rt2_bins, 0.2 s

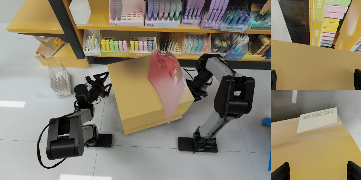R 221 -206 117, -36 42 -83, -92 -31 24, 69. L 298 214 154, 85 -52 -11, 16 5 99, 92. Camera -166 40 857, 50 3 -87, 5 -100 0

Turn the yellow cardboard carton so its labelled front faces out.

0 125 129 128 125 132 124 77 131 127 127 128 128 128 18
